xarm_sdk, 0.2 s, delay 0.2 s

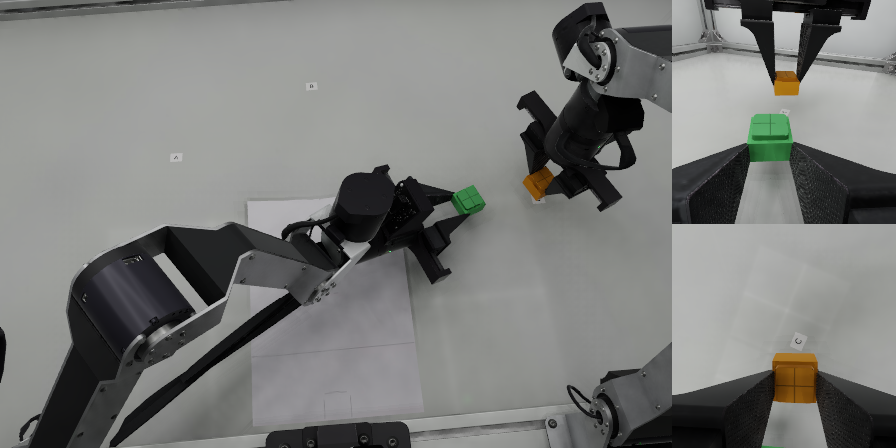R 318 -298 65, 0 -1 -100, -92 -39 0, 30. L 297 -181 49, 33 -89 -32, -94 -35 0, 32. Camera 12 6 704, 39 -4 -92, -9 -100 0
right.set_servo_cartesian([318.4, -297.9, 65.4, 179.8, -0.2, -67.1])
right.set_gripper_position(293)
left.set_servo_cartesian([297.0, -181.4, 48.7, 179.9, -71.2, -69.3])
left.set_gripper_position(305)

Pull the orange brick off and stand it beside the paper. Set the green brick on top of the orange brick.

right.set_servo_cartesian([291.8, -180.6, 66.3, 179.7, -0.2, -44.0])
right.set_gripper_position(0)
left.set_servo_cartesian([293.6, -47.5, 64.5, 178.9, -70.1, -68.5])
left.set_gripper_position(0)
